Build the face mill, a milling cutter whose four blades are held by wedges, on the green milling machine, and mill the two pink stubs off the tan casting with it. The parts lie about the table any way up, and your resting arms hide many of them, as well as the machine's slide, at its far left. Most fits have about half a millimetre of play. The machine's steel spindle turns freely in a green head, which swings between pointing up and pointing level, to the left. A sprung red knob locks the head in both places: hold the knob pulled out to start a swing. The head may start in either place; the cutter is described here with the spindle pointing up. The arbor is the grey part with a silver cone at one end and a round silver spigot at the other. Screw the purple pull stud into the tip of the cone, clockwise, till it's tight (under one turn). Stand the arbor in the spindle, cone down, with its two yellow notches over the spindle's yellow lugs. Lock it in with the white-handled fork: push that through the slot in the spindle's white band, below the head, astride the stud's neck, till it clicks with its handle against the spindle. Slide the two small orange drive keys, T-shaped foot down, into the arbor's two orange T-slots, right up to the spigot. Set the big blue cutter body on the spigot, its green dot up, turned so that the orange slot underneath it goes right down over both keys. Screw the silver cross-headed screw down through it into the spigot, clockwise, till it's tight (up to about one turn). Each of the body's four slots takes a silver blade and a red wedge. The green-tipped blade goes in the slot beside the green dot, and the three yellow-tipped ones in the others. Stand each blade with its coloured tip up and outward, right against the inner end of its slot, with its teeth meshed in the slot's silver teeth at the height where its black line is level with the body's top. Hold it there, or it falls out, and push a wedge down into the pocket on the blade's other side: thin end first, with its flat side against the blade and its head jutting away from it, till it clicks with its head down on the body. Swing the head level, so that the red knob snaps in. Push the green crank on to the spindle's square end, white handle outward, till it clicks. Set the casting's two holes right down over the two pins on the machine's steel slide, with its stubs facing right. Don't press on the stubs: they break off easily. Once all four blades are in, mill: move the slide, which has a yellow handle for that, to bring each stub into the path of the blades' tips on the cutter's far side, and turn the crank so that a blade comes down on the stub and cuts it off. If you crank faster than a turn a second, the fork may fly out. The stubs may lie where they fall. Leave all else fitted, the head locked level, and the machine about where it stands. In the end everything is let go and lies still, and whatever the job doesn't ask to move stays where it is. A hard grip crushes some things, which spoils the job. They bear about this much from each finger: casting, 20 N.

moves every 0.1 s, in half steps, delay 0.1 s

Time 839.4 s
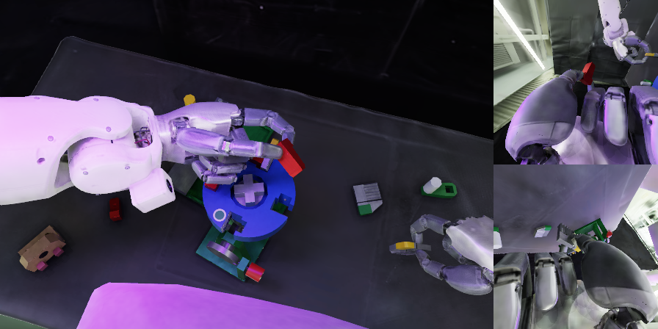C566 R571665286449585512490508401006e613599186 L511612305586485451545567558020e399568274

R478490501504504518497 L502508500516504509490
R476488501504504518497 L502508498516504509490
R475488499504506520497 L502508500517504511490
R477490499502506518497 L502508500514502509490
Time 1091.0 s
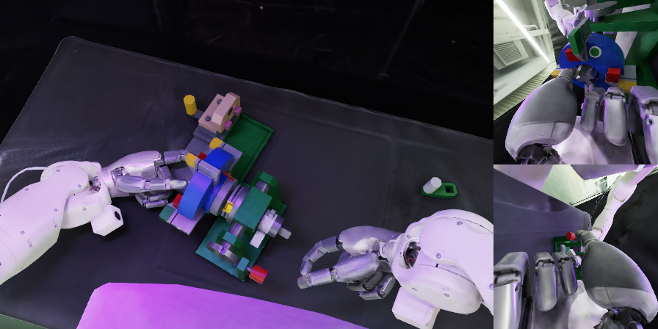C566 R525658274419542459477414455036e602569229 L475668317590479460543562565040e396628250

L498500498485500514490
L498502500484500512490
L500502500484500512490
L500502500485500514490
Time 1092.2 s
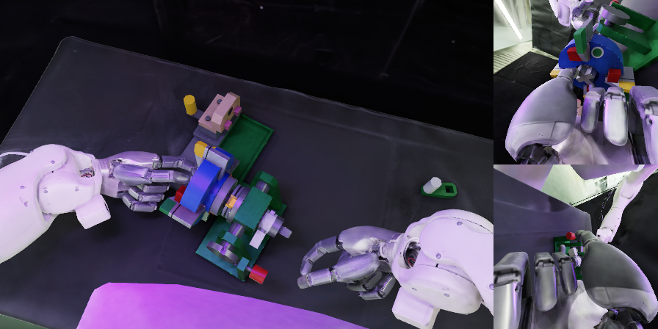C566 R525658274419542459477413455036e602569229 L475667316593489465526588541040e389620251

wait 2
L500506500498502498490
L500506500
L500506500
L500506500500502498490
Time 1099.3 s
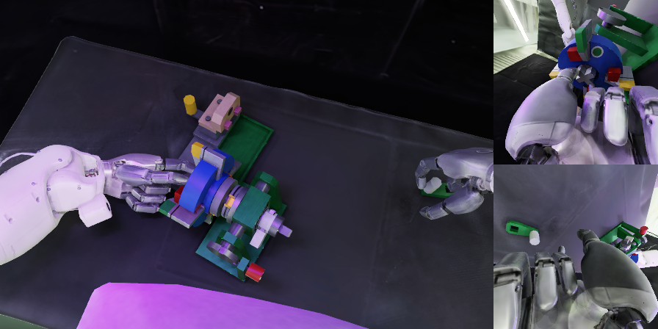C566 R581668309478595479481475405045e600569232 L474670317590481461534587536040e394623253

R520512514507494494500
R520512514507494494500
R520512514507494494500
R517510511505494495500
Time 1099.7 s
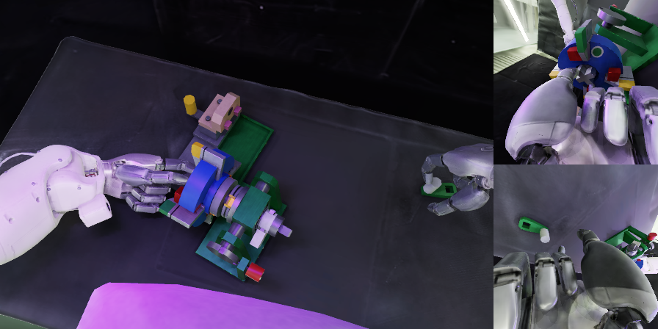C566 R585670312484597483485481403045e599571234 L474670317590481461534587536040e394623253

R517510511505494495500
R519512512507494494500e502516502
R519514512507496494500e502518502
R519512512507496494500
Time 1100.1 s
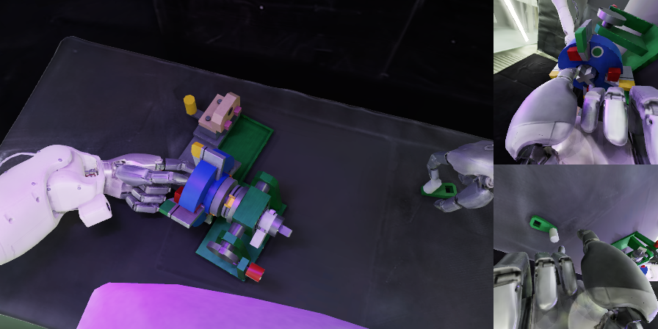C566 R590673314489599487488486402045e599574235 L474670317590481461534587536040e394623253

R520512514507494494500
R517512513505494497500
R515510511505494497500
R510506506503496497500
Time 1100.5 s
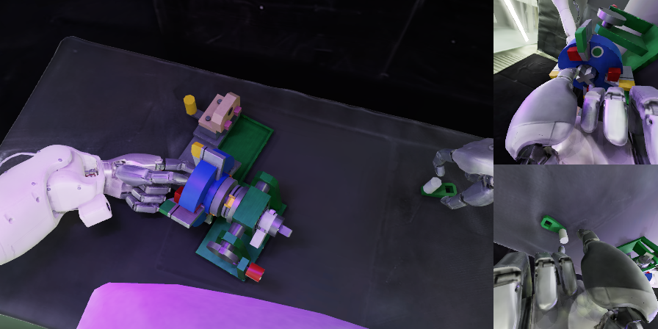C566 R593675316492599491491490401045e599576236 L474670317590481461534587536040e394623253

R507510505503498497500
R508514506
R508514506503498497500
R507510505
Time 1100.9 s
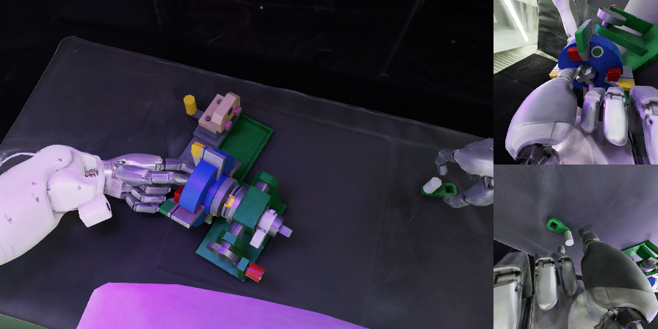C566 R596678318495600494493494400045e598578237 L474670317590481461534587536040e394623253

R507510505502498498500
R505510505502496498500
R503508503
R503508503502498500500
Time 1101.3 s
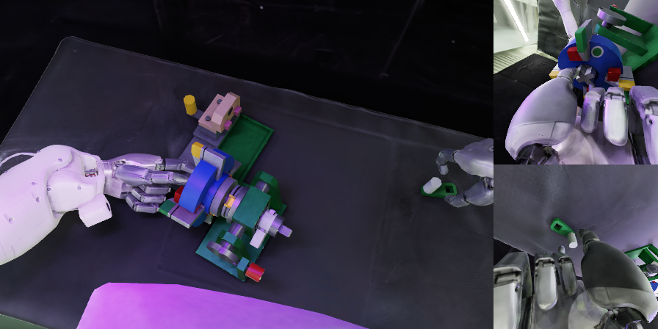C566 R598680319497600495494495400045e598580238 L474670317590481461534587536040e394623253

R503508503
R503506503502498498500
R503504503
R503506503
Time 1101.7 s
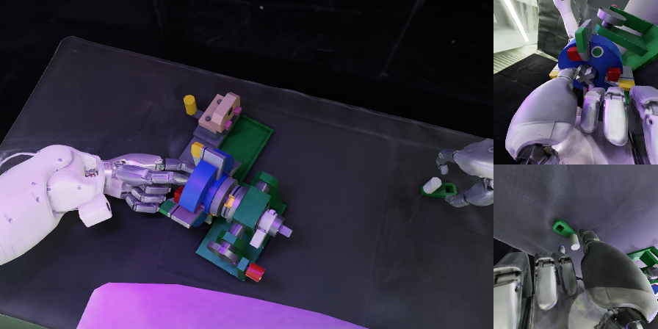C566 R598681320498600497495496400045e597581239 L474670317590481461534587536040e394623253

R502506502502498500500
R500506502
R503506503
R503504503502498500500
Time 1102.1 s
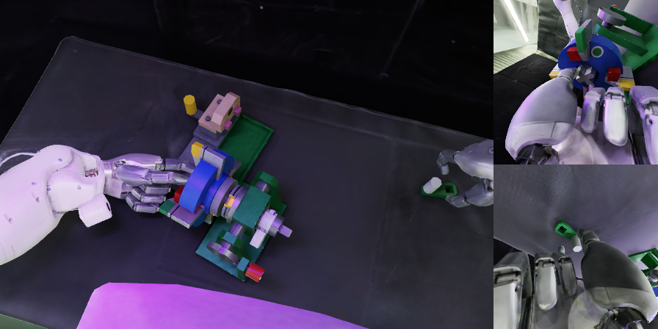C566 R599682320499600497496497400045e597583239 L474670317590481461534587536040e394623253

R503504503
R502506502
R500506502502500498500
R501504504
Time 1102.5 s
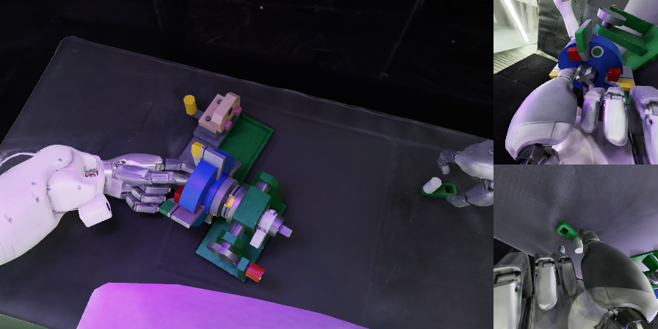C566 R600683321499600498496498400045e597584239 L474670317590481461534587536040e394623253

hold
hold
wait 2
R500506500500498502500
R500512500
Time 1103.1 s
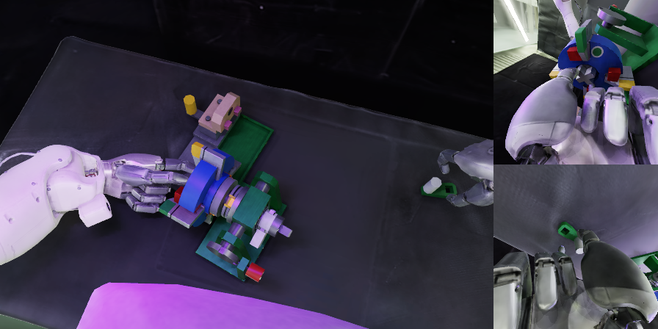C566 R600684321500600499497499400045e596584240 L474670317590481461534587536040e394623253

R500512500500498500500
R500510500500496500500
R502510500
R502508500
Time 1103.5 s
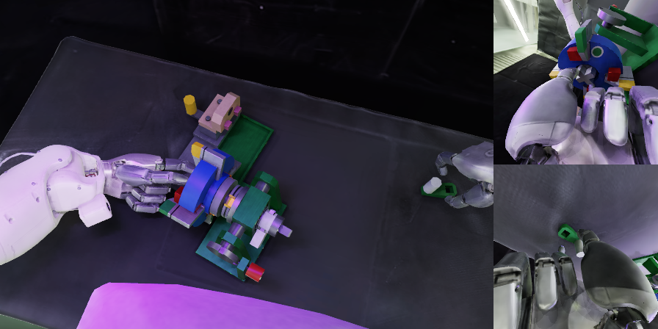C566 R601686321499600499499499400045e596587240 L474670317590481461534587536040e394623253

R500506500500498502500
R500506500
R500508500
R498506500
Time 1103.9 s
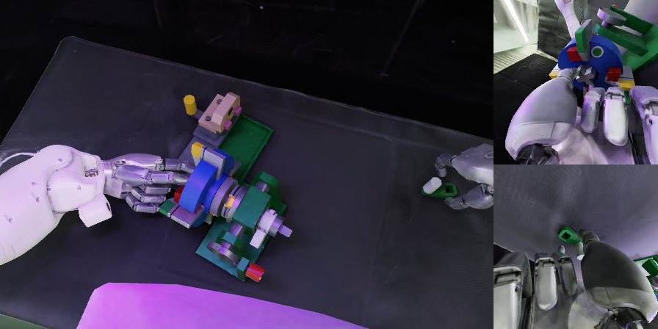C566 R601688321499600499500499400045e595588241 L474670317590481461534587536040e394623253

R498506500
R500506500
R500508500
R500508500
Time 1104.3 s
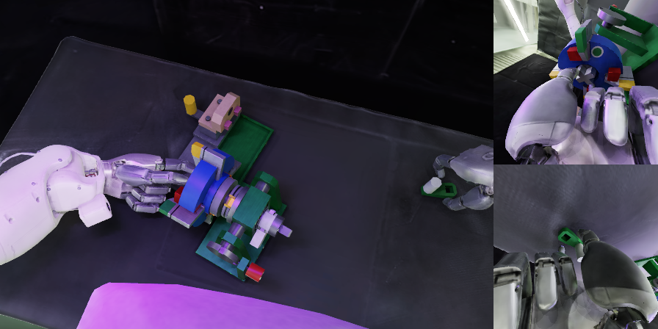C566 R601689321499600499500499400045e595589241 L474670317590481461534587536040e394623253

R500506500
R500506500
R498506500
hold
